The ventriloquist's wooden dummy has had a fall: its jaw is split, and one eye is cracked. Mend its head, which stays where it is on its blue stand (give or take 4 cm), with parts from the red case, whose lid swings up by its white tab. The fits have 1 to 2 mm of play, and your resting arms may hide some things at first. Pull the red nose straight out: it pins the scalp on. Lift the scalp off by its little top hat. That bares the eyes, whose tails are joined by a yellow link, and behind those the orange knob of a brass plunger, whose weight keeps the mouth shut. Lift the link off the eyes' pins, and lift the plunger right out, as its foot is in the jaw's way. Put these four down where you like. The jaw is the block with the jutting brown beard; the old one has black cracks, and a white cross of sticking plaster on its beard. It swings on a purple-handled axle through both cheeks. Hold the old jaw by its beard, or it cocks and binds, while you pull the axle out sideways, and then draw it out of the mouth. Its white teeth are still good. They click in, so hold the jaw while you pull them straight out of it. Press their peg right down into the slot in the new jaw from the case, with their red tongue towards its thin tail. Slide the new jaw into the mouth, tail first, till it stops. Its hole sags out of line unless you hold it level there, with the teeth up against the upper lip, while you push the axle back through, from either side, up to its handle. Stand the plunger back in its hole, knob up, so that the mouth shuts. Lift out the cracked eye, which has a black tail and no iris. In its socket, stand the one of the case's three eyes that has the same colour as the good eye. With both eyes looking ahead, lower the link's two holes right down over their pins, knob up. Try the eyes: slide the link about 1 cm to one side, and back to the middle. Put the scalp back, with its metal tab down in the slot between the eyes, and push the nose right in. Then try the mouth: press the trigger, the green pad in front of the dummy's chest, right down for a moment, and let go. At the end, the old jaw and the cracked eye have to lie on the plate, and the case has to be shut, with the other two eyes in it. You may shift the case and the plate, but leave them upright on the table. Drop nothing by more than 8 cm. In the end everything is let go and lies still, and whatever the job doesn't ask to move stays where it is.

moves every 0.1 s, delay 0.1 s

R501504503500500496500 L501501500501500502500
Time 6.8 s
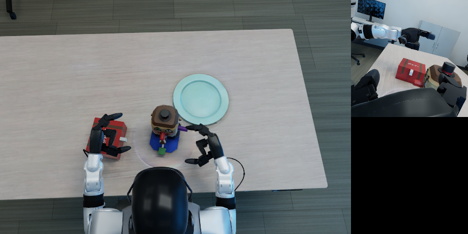C570 R507718302400502501500473596096e538727237 L454708310596498527474467591094e435724237

R503508505499500492500 L501502500502501503500
R508514511499500485500 L503503500505502506500
R511518515498500481500 L504504500506502508500
R514521518497500478487 L506504499509503512500
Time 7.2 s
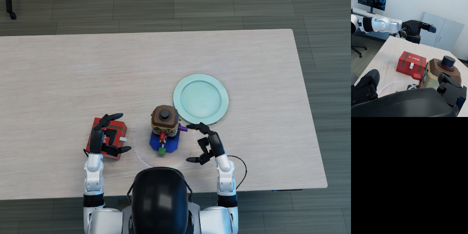C570 R509721305401516500496473596096e540726240 L455709310597501526477462590094e435724237

R515522518497500477487 L508506499512504515500
R516522518497501476482 L509507499514505518488
R517522518497501476487 L510508499515505519488
R517522519497501476484 L510508498515505519480
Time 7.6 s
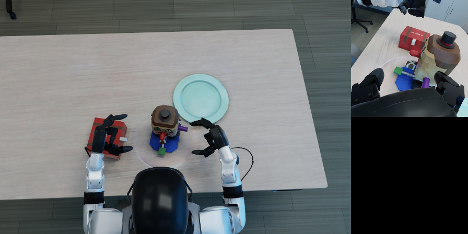C570 R513728312410543499488478597079e546723246 L458711309596516522490446584088e434724238

R518522519497501476489 L510508498515505519484
R518522519497501476493 L510508499514505519478
R519522519498501476500 L510508499514505518484
R519521520498501476500 L509508499515505518478
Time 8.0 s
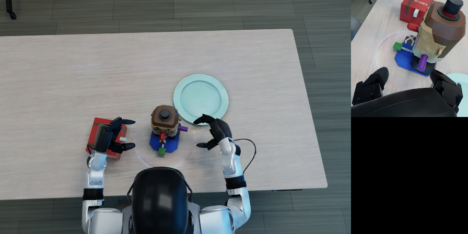C570 R518736318425567497482485597070e548720253 L461713309592533521508433574064e432723241

R519521520498501476500 L509508498515505518484
R520520520499501476500 L509508498515505519478
R520520520499502475500 L510508499514505518484
R521519521499501475500 L509508499514505518482
